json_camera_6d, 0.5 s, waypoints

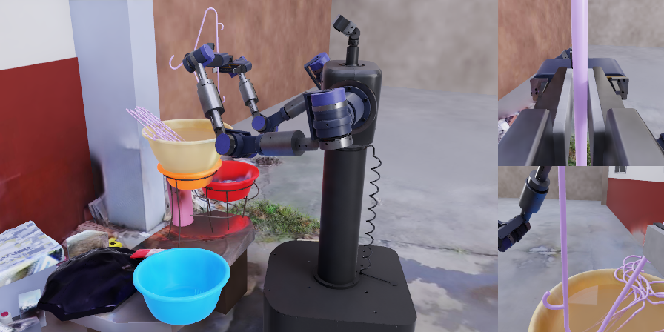R -109 -421 2038, -27 33 -90, -96 -9 26, 90. L -131 -464 1933, 27 -33 91, 96 10 -25, 7. Camera 956, 0 -94 -34
{"right": {"position": [-0.109, -0.421, 2.038], "rotation": [-0.007, -0.939, -0.344, -0.963, -0.086, 0.255], "gripper": 0.090}, "left": {"position": [-0.131, -0.464, 1.933], "rotation": [0.006, -0.939, -0.343, 0.963, 0.098, -0.250], "gripper": 0.007}}

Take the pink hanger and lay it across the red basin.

{"right": {"position": [-0.121, -0.409, 1.985], "rotation": [-0.014, -0.937, -0.350, -0.962, -0.082, 0.259], "gripper": 0.060}, "left": {"position": [-0.133, -0.464, 1.931], "rotation": [0.010, -0.939, -0.343, 0.963, 0.102, -0.250], "gripper": 0.000}}
